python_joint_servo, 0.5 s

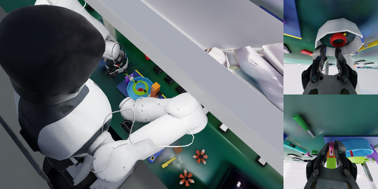R joints 24 -75 -55 -130 -77 -37 41, 254 -110 53, 25 1 -97, -1 100 1, 16. L joints -27 -62 59 -109 79 -35 -21, 385 233 62, 24 12 -96, -46 89 0, 27. Camera 54 -318 1131, 24 25 -94, 71 -70 0
right.servo_j([0.410, -1.315, -0.961, -2.262, -1.350, -0.649, 0.707])
right.gripper.move(0.016)
left.servo_j([-0.464, -1.081, 1.038, -1.905, 1.374, -0.613, -0.374])
left.gripper.move(0.027)

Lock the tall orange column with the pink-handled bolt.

right.servo_j([0.432, -1.329, -0.973, -2.243, -1.363, -0.639, 0.669])
right.gripper.move(0.000)
left.gripper.move(0.026)
